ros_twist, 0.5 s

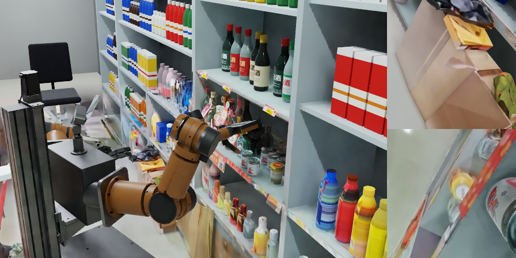R 655 -426 97, 13 -10 -99, -83 53 -17, 73, tips -95 -70 153, -119 -144 157, -94 -163 153, -37 -90 42, -19 -109 34. L 548 515 -279, 80 1 -60, 60 -1 80, 151, tips -95 46 167, -183 208 115, -160 232 111, -37 91 43, -19 109 35. Base. Head -30 19. Camera -811 -1671 893, 63 69 -34, 74 -68 0

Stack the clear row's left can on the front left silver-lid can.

right_twist: {linear: {x: -0.042, y: -0.033, z: 0.022}, angular: {x: -0.14, y: 0.11, z: 0.32}}
right_gripper: {position: 0.072}
right_thumb: {thumb_x: 0.000, thumb_y: 0.000, thumb_z: 0.000}
right_index: {index_x: 0.000, index_y: 0.000, index_z: 0.000}
right_middle: {middle_x: 0.000, middle_y: 0.000, middle_z: 0.000}
right_ring: {ring_x: 0.000, ring_y: 0.000, ring_z: 0.000}
right_little: {little_x: 0.000, little_y: 0.000, little_z: 0.000}
left_twist: {linear: {x: 0.000, y: 0.000, z: 0.000}, angular: {x: 0.00, y: 0.00, z: 0.00}}
left_gripper: {position: 0.151}
left_thumb: {thumb_x: 0.000, thumb_y: 0.000, thumb_z: 0.000}
left_index: {index_x: 0.000, index_y: 0.000, index_z: 0.000}
left_middle: {middle_x: 0.000, middle_y: 0.000, middle_z: 0.000}
left_ring: {ring_x: 0.000, ring_y: 0.000, ring_z: 0.000}
left_little: {little_x: 0.000, little_y: 0.000, little_z: 0.000}
cmd_vel: {linear: {x: 0.000, y: 0.000}, angular: {z: 0.000}}
head: {pan: 0.00, tilt: 0.00}
